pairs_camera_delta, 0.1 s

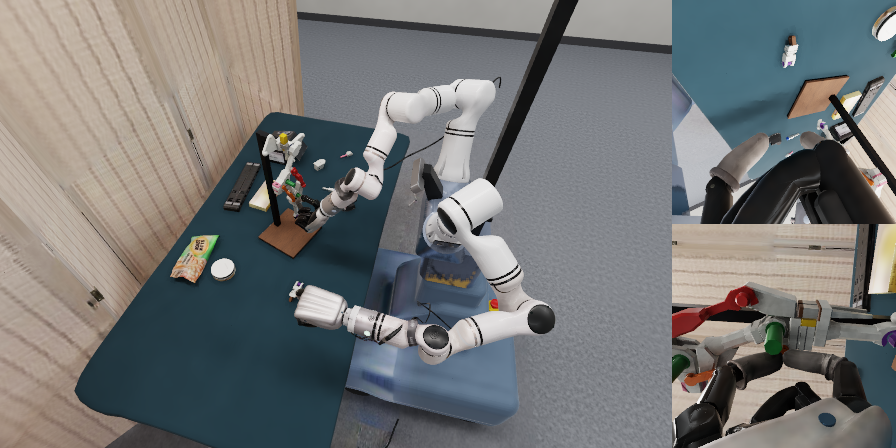R -127 -71 1180, -81 -47 35, 0 60 80, 0, tips 15 98 107, 5 107 145, -8 77 94, -25 82 78, -43 76 77. L -60 197 912, -14 -5 99, -88 -46 -15, 25, tips 19 95 116, 44 117 141, 34 76 79, 51 74 70, 61 81 51. Camera 1053, 0 -64 -76

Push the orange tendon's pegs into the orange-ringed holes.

R: position x=-4 y=-3 z=+1 rotation rx=+0.1 ry=-0.1 rz=+0.0 thumb thumb_x=+0 thumb_y=+0 thumb_z=+0 index index_x=+0 index_y=+0 index_z=+0 little little_x=+0 little_y=+0 little_z=+0 | L: position x=+0 y=+0 z=+0 rotation rx=+0.0 ry=+0.1 rz=+0.0 grip=+5 thumb thumb_x=+0 thumb_y=+0 thumb_z=+0 index index_x=+0 index_y=-1 index_z=+0 middle middle_x=+0 middle_y=+0 middle_z=+0
